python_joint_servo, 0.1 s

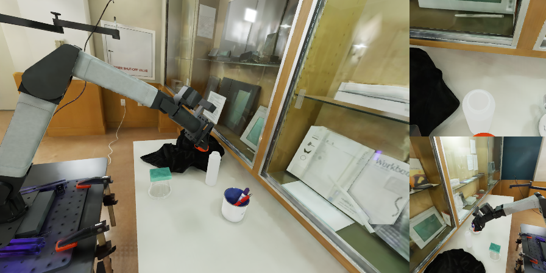R joints 5 118 93 -12 -1 -1, 558 54 222, 79 9 -60, 11 -99 0, 39. Camera 283 -463 527, 43 80 -41, 90 -42 13
arm.servo_j([0.090, 2.057, 1.632, -0.218, -0.020, -0.009])
arm.gripper.move(0.039)

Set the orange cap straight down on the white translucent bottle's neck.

arm.servo_j([0.090, 2.063, 1.632, -0.225, -0.020, -0.009])
arm.gripper.move(0.034)
